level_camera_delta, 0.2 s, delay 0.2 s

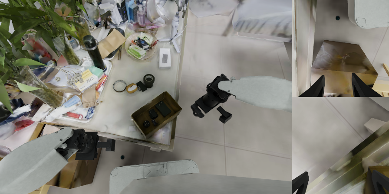R 271 639 256, 0 100 0, -82 1 -58, 89. L -218 654 77, 0 100 -2, 0 -2 -100, 39. Base. Head -6 63. Camera 1158, 0 90 45, 100 -1 0

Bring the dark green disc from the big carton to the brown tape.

R500500500500500500501 L500500500500500500501 B485488500
